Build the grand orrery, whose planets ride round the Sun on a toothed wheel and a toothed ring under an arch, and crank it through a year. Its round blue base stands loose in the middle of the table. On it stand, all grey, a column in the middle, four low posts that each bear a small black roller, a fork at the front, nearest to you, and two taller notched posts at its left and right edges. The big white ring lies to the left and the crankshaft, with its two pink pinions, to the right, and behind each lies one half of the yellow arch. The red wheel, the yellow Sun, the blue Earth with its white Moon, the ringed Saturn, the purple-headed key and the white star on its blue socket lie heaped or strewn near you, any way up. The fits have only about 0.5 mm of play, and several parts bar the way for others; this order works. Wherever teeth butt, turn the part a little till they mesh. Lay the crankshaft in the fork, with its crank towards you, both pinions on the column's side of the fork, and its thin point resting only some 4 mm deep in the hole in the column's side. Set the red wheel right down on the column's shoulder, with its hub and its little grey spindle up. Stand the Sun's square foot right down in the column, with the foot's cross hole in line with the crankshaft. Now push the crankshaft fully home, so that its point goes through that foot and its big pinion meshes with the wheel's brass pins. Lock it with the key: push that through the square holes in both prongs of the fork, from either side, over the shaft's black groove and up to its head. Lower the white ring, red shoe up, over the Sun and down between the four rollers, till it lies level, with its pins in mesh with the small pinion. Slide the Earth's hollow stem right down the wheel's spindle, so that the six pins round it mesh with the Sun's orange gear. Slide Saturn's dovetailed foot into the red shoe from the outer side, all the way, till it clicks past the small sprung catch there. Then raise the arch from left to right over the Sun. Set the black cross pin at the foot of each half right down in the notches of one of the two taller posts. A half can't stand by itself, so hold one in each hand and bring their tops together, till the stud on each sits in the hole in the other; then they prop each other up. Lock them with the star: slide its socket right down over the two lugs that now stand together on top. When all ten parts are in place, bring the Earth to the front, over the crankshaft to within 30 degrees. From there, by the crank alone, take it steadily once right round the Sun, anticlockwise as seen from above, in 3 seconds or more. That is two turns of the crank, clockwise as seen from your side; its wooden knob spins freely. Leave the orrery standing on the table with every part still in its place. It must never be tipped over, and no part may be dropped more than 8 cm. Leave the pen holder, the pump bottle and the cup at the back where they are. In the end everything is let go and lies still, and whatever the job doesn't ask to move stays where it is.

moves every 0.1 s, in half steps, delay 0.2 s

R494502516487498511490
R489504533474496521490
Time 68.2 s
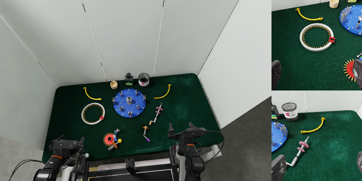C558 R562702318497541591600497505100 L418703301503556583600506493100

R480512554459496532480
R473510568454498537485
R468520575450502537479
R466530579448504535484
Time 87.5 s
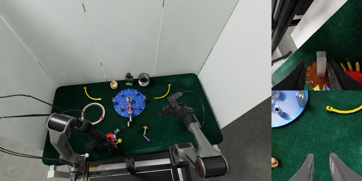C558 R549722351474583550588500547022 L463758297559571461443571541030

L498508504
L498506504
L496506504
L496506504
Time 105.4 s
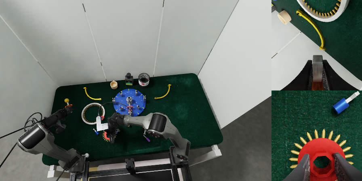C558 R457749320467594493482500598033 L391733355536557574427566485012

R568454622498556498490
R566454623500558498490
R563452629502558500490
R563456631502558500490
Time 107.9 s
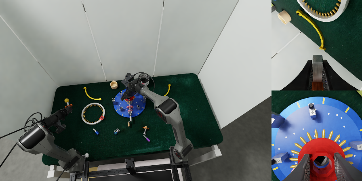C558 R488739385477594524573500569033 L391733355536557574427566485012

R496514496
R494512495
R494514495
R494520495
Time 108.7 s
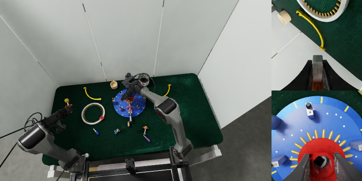C558 R488742385477594526575500567033 L391733355536557574427566485012

R497538492
R499538490
R499538488
R501538488494498495490
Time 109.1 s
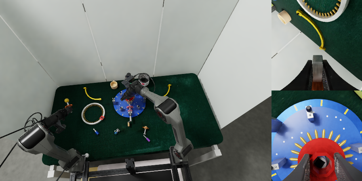C558 R487741386476593527575500567033 L391733355536557574427566485012

R501538488494498495490
R501538488494498495490
R501538488494498495490
R501538486494498495490
R501538488494498495490
R501538486494498495490
R501538486494498495490
R501538488494498495490
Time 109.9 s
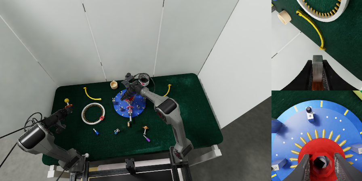C558 R487741386475593528575500566033 L391733355536557574427566485012

R501538488492498495490
R501538486492498495490
R503526492494500495490
R504514498498502498490
R504504500
R504496502500500500490
R503490492496498498490
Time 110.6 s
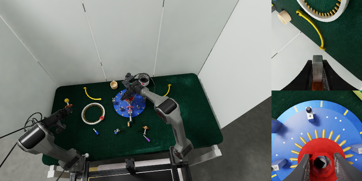C558 R487741386475593528575500566033 L391733355536557574427566485012

R500486484494498495490
R500486484494498495490
R499486488
R497486494
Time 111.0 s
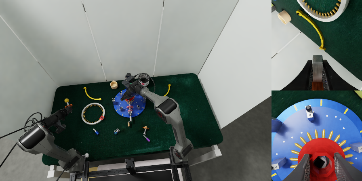C558 R488742385476593527575500566033 L391733355536557574427566485012

R496484498
R496484500
R496486500
R496488500
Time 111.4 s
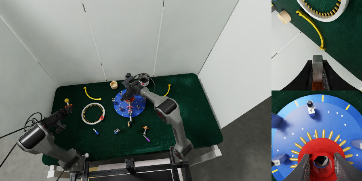C558 R488741384478594525575500566033 L391733355536557574427566485012

R498490500
R500492502
R500494502
R500494502
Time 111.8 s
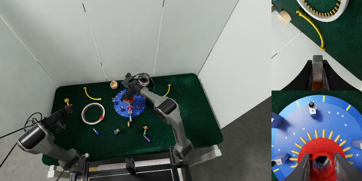C558 R488741384478594525574500567033 L391733355536557574427566485012

hold
hold
hold
hold
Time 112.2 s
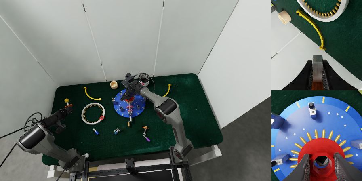C558 R487740384477594525574500567033 L391733355536557574427566485012

hold
R504508504
R505514507
R505516507
R504518504
R504526504
R504532502
R504536502
R506538501
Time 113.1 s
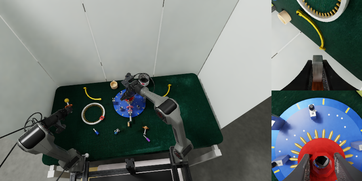C558 R487740384477594526574500567033 L391733355536557574427566485012

R506540501
R506540501
R506540501
R508540499
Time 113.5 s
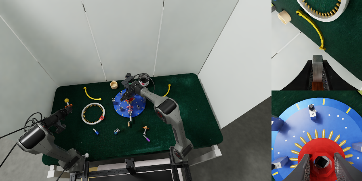C558 R487742385476593527574500567033 L391733355536557574427566485012

R508540497494500495490
R511540495494500495490
R511540495494500495490
R510540497494500495490
R510538497494500495490
R508536497494500495490
R509536495494500495490
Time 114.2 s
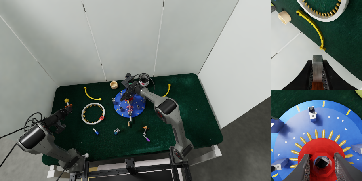C558 R486741385475593527574500567033 L391733355536557574427566485012

R509536495494500495490
R511536495494500495490
R510536497494500495490
R509536495494500495490
R511536495494500495490
R510536497494500495490
R510536497494500495490
R506526497496500496490
R500514496498500498490
R500504498
R498496498500500500490
R504490496498502498490
R511486495494502497490
R511486493494502497490
R508486497
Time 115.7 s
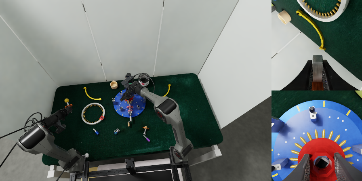C558 R487741385476593527574500567033 L391733355536557574427566485012

R504486500
R500484502
R498484502
R500484502
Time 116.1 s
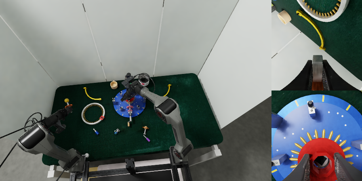C558 R488742384477594525574500567033 L391733355536557574427566485012

R500484502
R500486502
R498488502
R498490502
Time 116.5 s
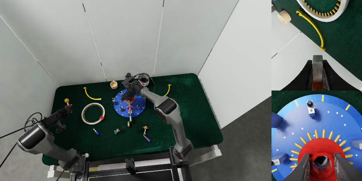C558 R488741384478594525574500567033 L391733355536557574427566485012

R498494502
hold
hold
hold
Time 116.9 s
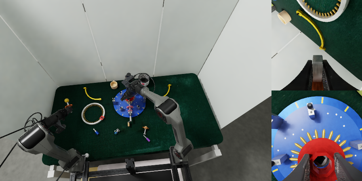C558 R488740384477594525574500567033 L391733355536557574427566485012

R496502498
R494504495
R494504495
R494504495
R496504498
R496504498
R496504498
R496504498
R496504498
R496504498
R496504498
R496504498
R498504498
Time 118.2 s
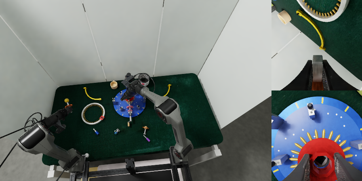C558 R488740384477594525575500567033 L391733355536557574427566485012

R500504498
R502504498
hold
hold
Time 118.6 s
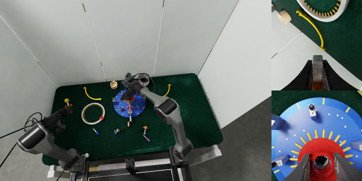C558 R487740384477594526574500567033 L391733355536557574427566485012

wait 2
R504504502
R508508505
R508510505
R506510505
R504516504
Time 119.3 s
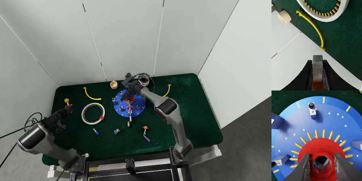C558 R487741384477594525574500567033 L391733355536557574427566485012

R504520504
R504524504
R504526502
R504530502
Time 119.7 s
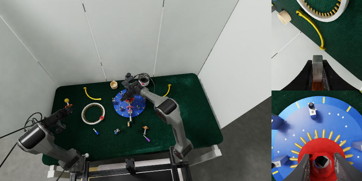C558 R487742384476594526574500567033 L391733355536557574427566485012

R504528502
R504520502
R504512504
R504508502
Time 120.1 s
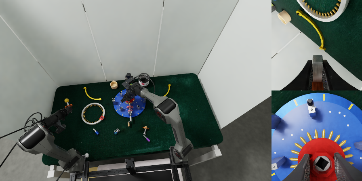C558 R488745384477594526575500567033 L391733355536557574427566485012

R504506502
R504506502
R504506502
R504506502
R504504502
hold
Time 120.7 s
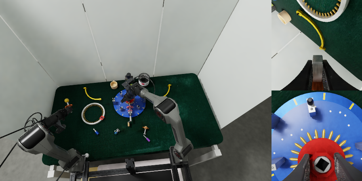C558 R488746384477594526574500567033 L391733355536557574427566485012

hold
hold
R502500502500500498540 L531504495498508498490
R500500502500500498540 L559508492498514498490
R505480494500500498530 L599512478496522496490
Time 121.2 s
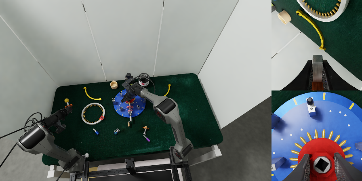C558 R488746384477594525574500567038 L392733355536557574427566485012

R509458487500500498510 L620512466496528496490
R512442477 L631514459496532496490
R515432467 L633514457496536498490
R517444451487512507500 L633514459498542498490
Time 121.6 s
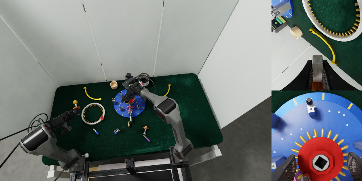C558 R488744384476594526574500567071 L407735351546557568427568493012

R520458440474524513500 L631514459498546498490
R516474423460536522500 L633514457498550500490
R513480411451544525500 L633514457498554500490
R512484405447546527500 L633516457500558500490
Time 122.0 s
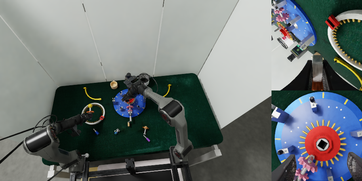C558 R491735378473594523579508561071 L430737344563557553428569510012

R510484403447548527500 L633518457500562500490
R510482405445546525496 L631520459502562500490
R510482406445546525500 L630518463504562500490
R508480406443546522495 L624516465506560501490
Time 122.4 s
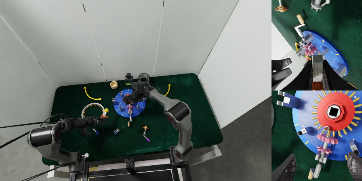C558 R493732365463593506588533533071 L453739336577557528436569534012

R508480406441546522500 L620516468508556501490
R508480406442544520500 L597512472508544499490
R508480406440544520500 L575510476506534499490
R505482408440542518500 L544506486504518500490
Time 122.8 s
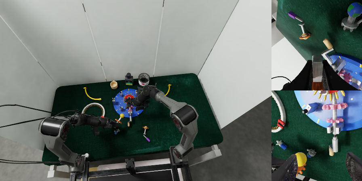C558 R494729352451587493587549496067 L473741330582557502452568556012

R501482414440540518500 L521504496502508500490
R487500430459526512500 L508504501
R473514445475512507500 L504504502
R476514463488502503500 L504504502
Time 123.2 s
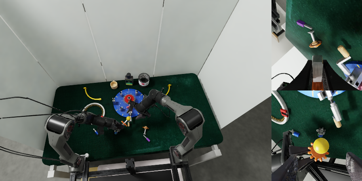C558 R495728340439577482576551460067 L480742327582556494459567562012

R484506476494500501500 L504504502
R492504483 L502504502
R496504481494498499500
R496504481494496499500
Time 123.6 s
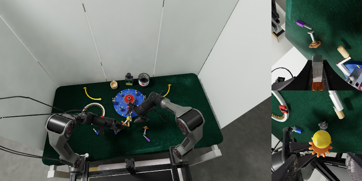C558 R493729337436575481573550454067 L481742327582557494459567562012

R496504483494496499500
R497502486494498499500
R499502488
R499502490
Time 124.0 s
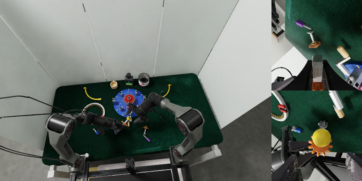C558 R492729336437575480573550454067 L481743327582557494459566562012

R501500494
hold
hold
hold
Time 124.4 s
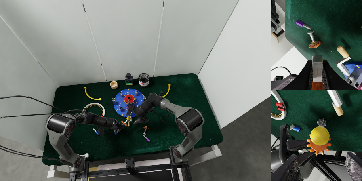C558 R492729335437575479574549453067 L481743327582557494459566562012

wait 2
R486516497500500502500
R471530491
R463536490502498504500
R465536492504500504500
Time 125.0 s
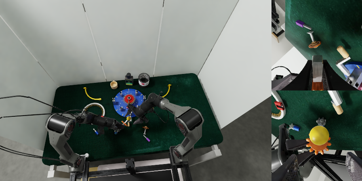C558 R491730334437574477574548453067 L481743327582557494459566562012

R470530497506500505500
R474526499
R476524500
R478526498
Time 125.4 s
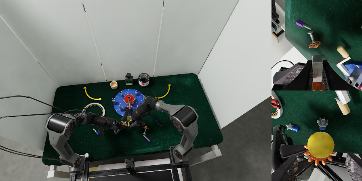C558 R486736332435572476573549453067 L481743327582557494459566562012

R486518501
R494510503
R497504506
R499502506
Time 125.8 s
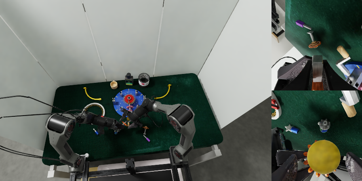C558 R482739331435572476573550453067 L481743327582557494459566562012

R500504504
R500502504
hold
hold
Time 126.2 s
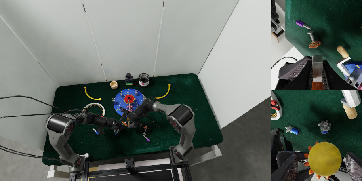C558 R482739331435573477573550453067 L481743327582557494459566562012

R500500500500500500471
R500500500500500500471
R500500500500500500484
R500500500500500500491
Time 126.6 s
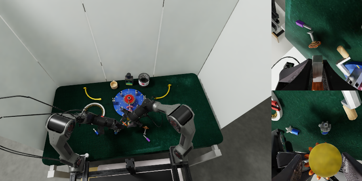C558 R482740331435573478573551454051 L481743327582557494459566562012

R500500500500500500491
R500500500500500500491
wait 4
L500498500500500500518
L500498500500500500518
L500500500500500500513
hold
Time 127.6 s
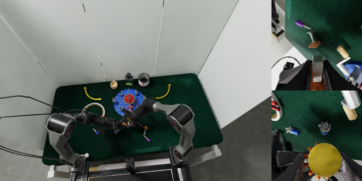C558 R482740331435573478573551454048 L481743327582557494459566562028

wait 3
L484488502
L465478504
L451468503
L448464501
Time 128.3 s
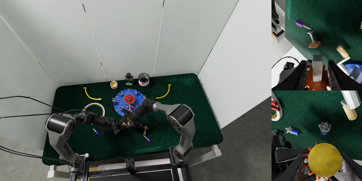C558 R482740331435573478573551454048 L480742327582557494459566563029

L452466497
L458470496
L474480495
L486488495
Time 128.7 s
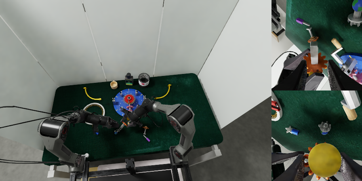C558 R482740331435573478573551454048 L472737329582557495459565563029

L494492495
L496494496
L498494496
L498494496
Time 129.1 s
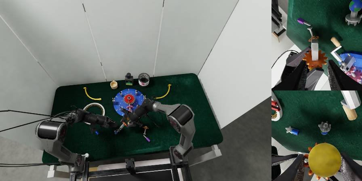C558 R482740331435573478573551454048 L469736328582557494459566563029

L498496498
hold
hold
hold
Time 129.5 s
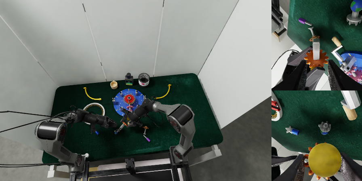C558 R482740331435573478573551454048 L469735328582556494459566563029

hold
R502480524511494493490 L486492501508504503500
R505460549523488488490 L472484503516508504500
R507436573538484480490 L463486506535518510500
R509420585549482475490 L461490508551526513500
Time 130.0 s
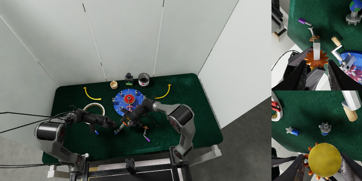C558 R482739333437574479574551456048 L468734328582557494459565564029

R512420594556486468490 L463492510563534516500
R514426596558492462490 L463496512566534519500
R516440598559498458490 L460500514566534523500
R518448602559504456490 L460500514566534525500
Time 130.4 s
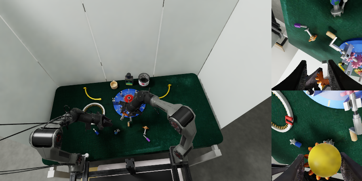C558 R483729347451587494585547477048 L462731329578562498467544584029

R517466604557510454490 L459502510564536527500
R517480606557516452490 L459504510563538529500
R517492604557518454490 L461504510561538530500
R518498602559520454490 L461504510561538532500
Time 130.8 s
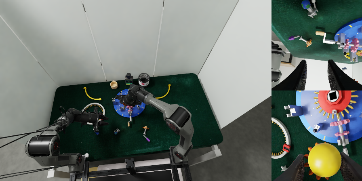C558 R485723362474594522595529489048 L456730331571570507483507598029

R516502598561518458490 L459502512559540532500
R514500594560516460490 L459502512557540534500
R511512571545512476490 L458502514557542536500
R509522549527508489490 L458502514554542538500
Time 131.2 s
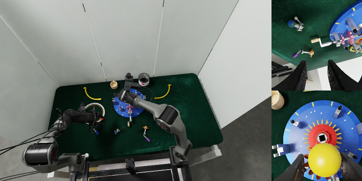C558 R487727376501586551599506487048 L450729333563576516507474596029

R507512529514506497490 L456500514554544540500
R502502516508502501490 L456500514552544540500
R501492512506500503490 L456500516552544542500
R499488510 L456500516550544543500
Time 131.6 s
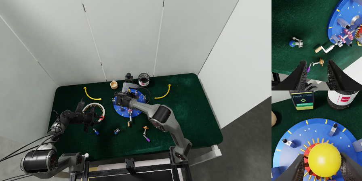C558 R488731382511578562599499483048 L444727334554581525536452580029

R501488510 L456498516548544545500
R501488510 L456498516545546547500
R499488508 L456498516545546549500
R499490506 L456496518543548549500
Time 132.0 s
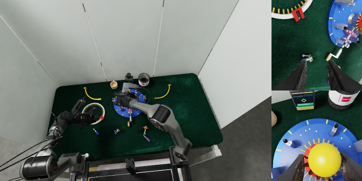C558 R488732383511577562599499484048 L438726336544583534565445553029

R502492504 L456496518541548550500
R500494502 L456496518539548550500
R500494502 L454494519539548552500
R502496502 L454492519537548552500
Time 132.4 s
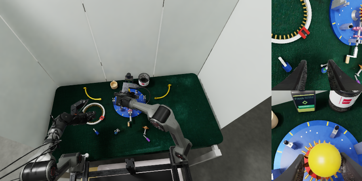C558 R488731383511577563599500484048 L432725337533585542587456520029

R502496502 L456492518535546554500
L456492518533546554500
L462494514528536545500
L469494513522530536500
